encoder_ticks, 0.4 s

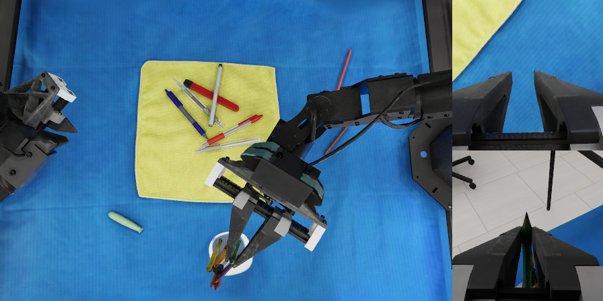R joints 2 3 19 83 53 -103, -178 -16 269, -81 50 -31, 53 85 -2, 6. L joints 1 -42 52 -1 58 48, 3 252 167, 0 -37 -93, -68 68 -27, 17. Camera -162 4 791, 22 -1 -98, 1 -100 2
2069,2077,2264,2994,2650,877,6,2058,1574,2637,2041,2710,2599,17

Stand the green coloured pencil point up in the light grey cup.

2074,2117,2311,3061,2634,773,0,2058,1574,2637,2041,2710,2599,17
